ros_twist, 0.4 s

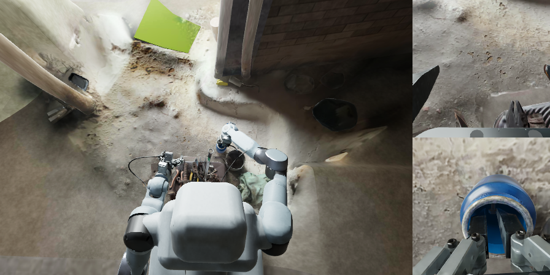R 520 -76 49, 4 12 -99, -34 -93 -13, 13. L 411 214 231, 79 -11 -60, -15 -99 -1, 101. Camera 27 7 1533, 35 1 -94, 4 -100 0

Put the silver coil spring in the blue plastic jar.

right_twist: {linear: {x: -0.002, y: -0.008, z: 0.061}, angular: {x: 0.00, y: 0.00, z: 0.00}}
right_gripper: {position: 0.012}
left_twist: {linear: {x: 0.000, y: 0.000, z: 0.000}, angular: {x: 0.00, y: 0.00, z: 0.00}}
left_gripper: {position: 0.101}
